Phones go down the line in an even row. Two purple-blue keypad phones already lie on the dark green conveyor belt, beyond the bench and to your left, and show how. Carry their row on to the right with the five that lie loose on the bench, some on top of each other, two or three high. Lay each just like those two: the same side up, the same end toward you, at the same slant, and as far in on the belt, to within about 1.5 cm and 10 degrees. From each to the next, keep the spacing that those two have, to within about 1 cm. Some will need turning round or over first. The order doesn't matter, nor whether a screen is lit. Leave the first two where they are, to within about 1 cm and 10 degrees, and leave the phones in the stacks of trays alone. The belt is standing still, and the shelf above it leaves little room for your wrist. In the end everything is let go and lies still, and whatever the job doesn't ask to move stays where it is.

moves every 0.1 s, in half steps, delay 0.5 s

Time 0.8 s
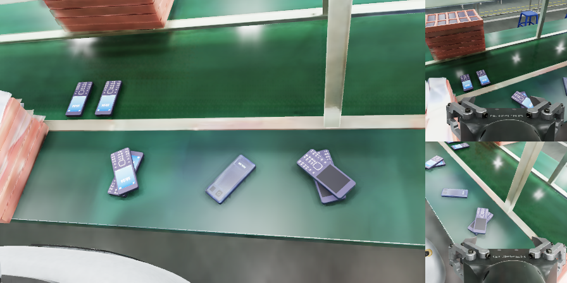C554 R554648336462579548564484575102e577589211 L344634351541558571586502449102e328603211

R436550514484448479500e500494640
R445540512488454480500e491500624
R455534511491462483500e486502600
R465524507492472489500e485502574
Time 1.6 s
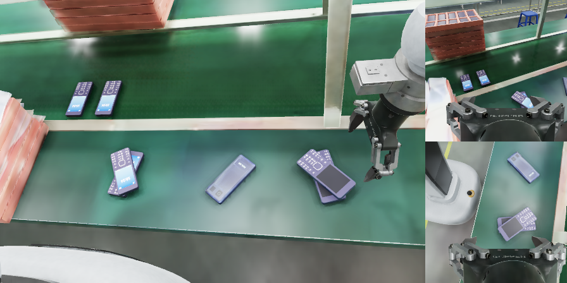C554 R527669344474597499486497599102e587584265 L344634351541558571586502449102e328603211

hold
hold
R494506503e498500509
R481516516500494498500e491500530
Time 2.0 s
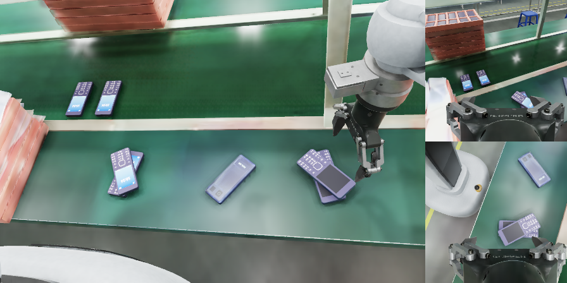C554 R524671345477597496480499598102e586584273 L344634351541558571586502449102e328603211

R461530530500486498500e481500561
R443546541500480498500e468500589
R428558550498476498500e453498609
R414568553497474496500e436498624
R405574557501472494500e419500629
R396576552502468491500e404500628
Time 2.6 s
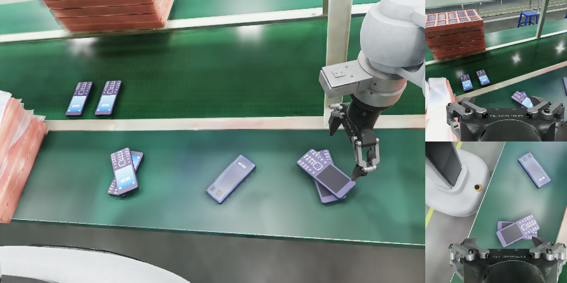C554 R520674348478597495475500597102e583584280 L344634351541558571586502449102e328603211

R393574549502466491500e390500620
R394570544504468491500e384502607
R402564539506470491500e385502591
R408556532507472493500e390502574
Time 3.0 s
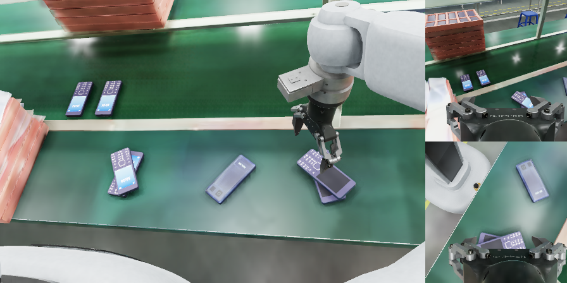C554 R504686359482598491458500591102e571584302 L344634351541558571586502449102e328603211

R421544525505476495500e404500555
R443532519505484495500e425500536
R466520513504490497500e455500521
R487508505e481500508
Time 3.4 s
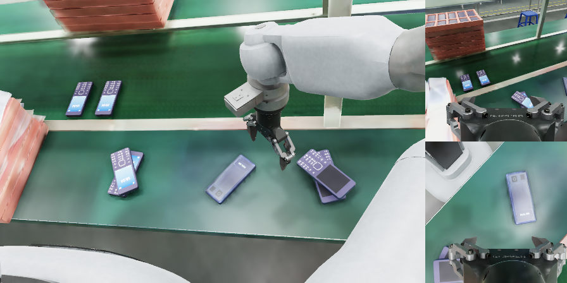C554 R482700368490599491438500579102e551584323 L344634351541558571586502449102e328603211

hold
hold
hold
hold
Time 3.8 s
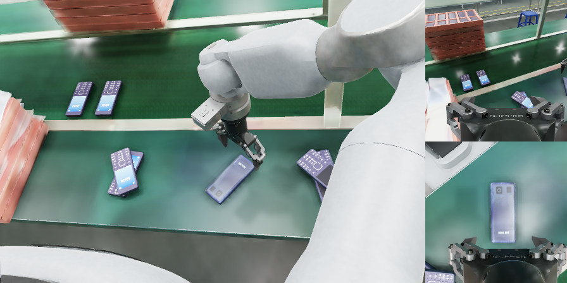C554 R470707372493600494428500570102e536584332 L344634351541558571586502449102e328603211

R489518486500502500472
R481534473500502500472
R480538467498500500472
R485532476500498500487
R494518491500498500468
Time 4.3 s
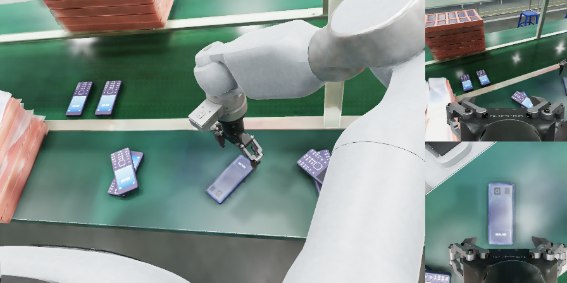C554 R470707372494600494428500570102e534585332 L344634351541558571586502449102e328603211

R497508493500500498472
R500500500500500498481e493494503
R500500500500500500488
R500500498500500500488
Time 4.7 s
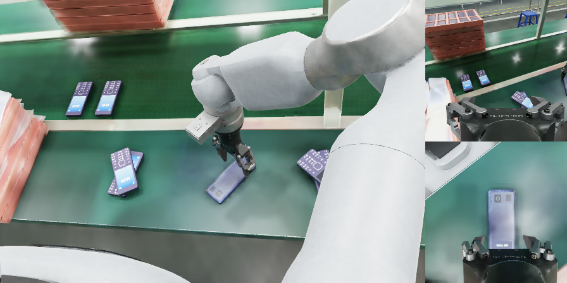C554 R466713368493600494429499571069e533587333 L344634351541558571586502449102e328603211

R500500500500500500488
R500464500
R500428500
R497440507
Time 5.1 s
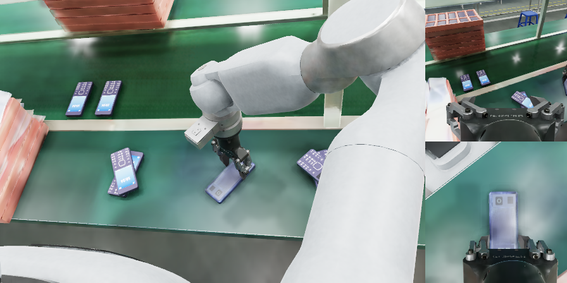C554 R466714368494600494429500570054e532587333 L344634351541558571586502449102e328603211

R497474507
hold
hold
hold
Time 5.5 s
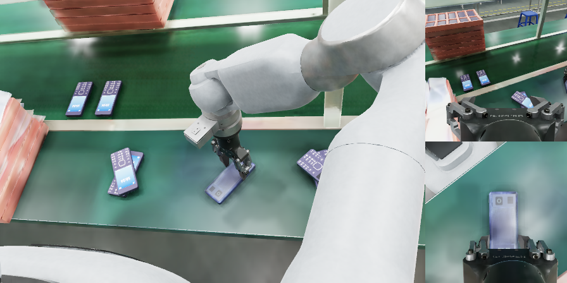C554 R466708367494600493429501570054e533585333 L344634351541558571586502449102e328603211

hold
hold
R502500502e504498499
R501504508505500503490e511500496
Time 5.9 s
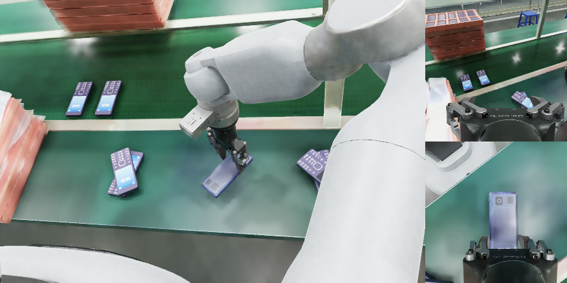C554 R466705368494600494429500570054e535582332 L344634351541558571586502449102e328603211

R501506516510498508490e521502490
R502510522515496513490e532502486
R501510524517496517490e541504480
R498508523520494521490e547506477
R494502522523494524490e554506472
R491496518526494528490e559508466
R484486513528492531490e562508460
R480474504527490534490e563508456
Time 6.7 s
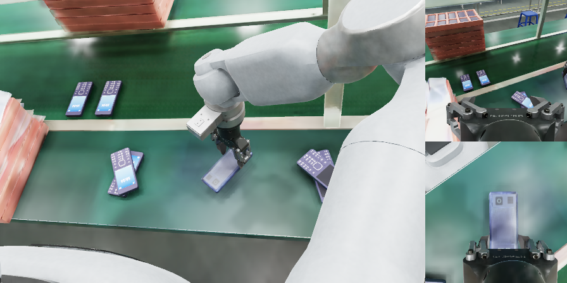C554 R466706373485599504428486568054e540582330 L344634351541558571586502449102e328603211

R475460495527490536490e562508452
R471446487528492540490e563508447
R469434473526490542490e560508442
R469422465526490542490e558508440
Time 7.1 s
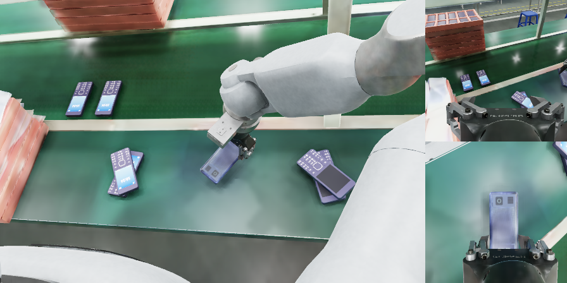C554 R463704379466591522431459559054e551583323 L344634351541558571586502449102e328603211

R470410459527490544490e555508437
R470400449525490544490e551508435
R477396441520492543490e547506436
R480390437520492541490e541504437
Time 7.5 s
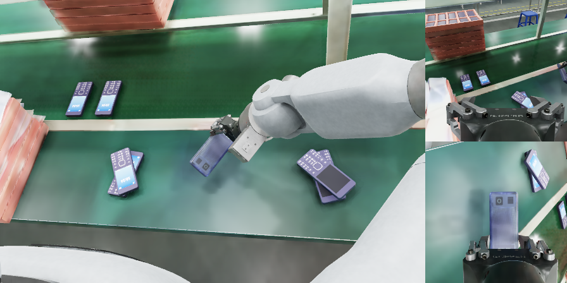C554 R458693379441572537442430543054e563584313 L344634351541558571586502449102e328603211

R486392436520492539490e536504440
R490398439517494537490e530504445
R495406442515494534490e525504450
R498418447511494528490e520504457
